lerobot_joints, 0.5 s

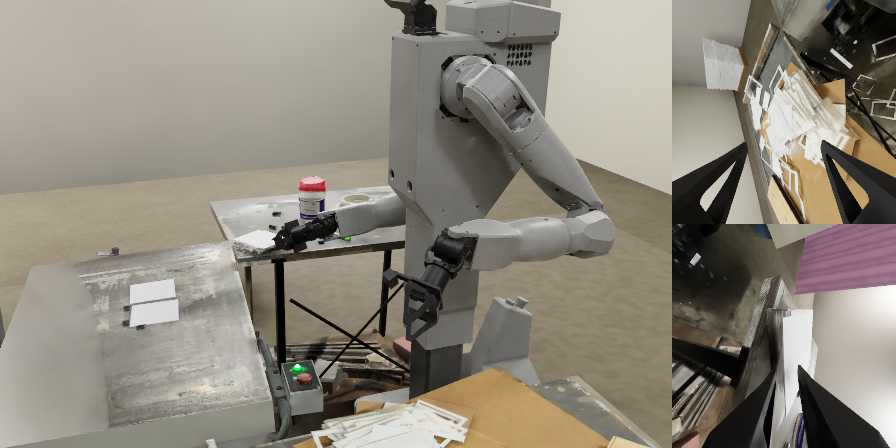R joints 27 4 -12 105 73 -38 8, 379 -437 38, 57 -69 -45, 22 -40 89, 25. L joints -38 17 27 -128 -52 33 39, 344 519 196, 66 44 -61, -36 -53 -77, 88. Torso joints -240. Base. Camera 946 1769 932, -31 -89 -34, -94 33 0
{"right_j1.pos": 26.7, "right_j2.pos": 3.8, "right_j3.pos": -12.1, "right_j4.pos": 105.2, "right_j5.pos": 72.9, "right_j6.pos": -37.5, "right_j7.pos": 7.9, "right_grip.pos": 27, "left_j1.pos": -38.4, "left_j2.pos": 16.5, "left_j3.pos": 26.9, "left_j4.pos": -128.3, "left_j5.pos": -52.4, "left_j6.pos": 33.2, "left_j7.pos": 38.8, "left_grip.pos": 98, "t1.pos": -240.0, "forward.pos": 0.0, "left.pos": 0.0, "turn_left.pos": 0.0}

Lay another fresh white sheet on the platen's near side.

{"right_j1.pos": 26.7, "right_j2.pos": 1.2, "right_j3.pos": -10.7, "right_j4.pos": 106.7, "right_j5.pos": 71.6, "right_j6.pos": -39.3, "right_j7.pos": 10.8, "right_grip.pos": 19, "left_j1.pos": -38.4, "left_j2.pos": 16.5, "left_j3.pos": 26.9, "left_j4.pos": -128.3, "left_j5.pos": -52.4, "left_j6.pos": 33.2, "left_j7.pos": 38.8, "left_grip.pos": 100, "t1.pos": -240.0, "forward.pos": 0.0, "left.pos": 0.1, "turn_left.pos": 0.0}
